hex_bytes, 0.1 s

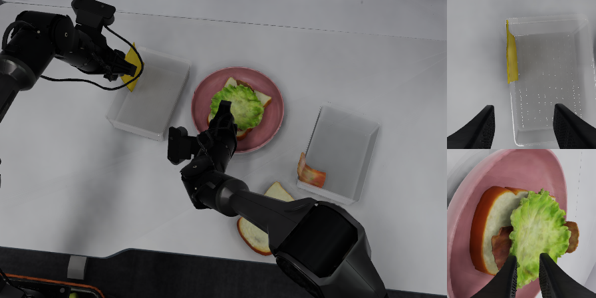R 8 848 393, 20 62 76, 11 -78 61, 17. L -222 753 478, 16 93 34, 92 -3 -38, 47. Camera 923, 0 93 37, 100 0 0

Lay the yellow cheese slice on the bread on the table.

6DE8357768B87A78EAD1E80080080080080080084D
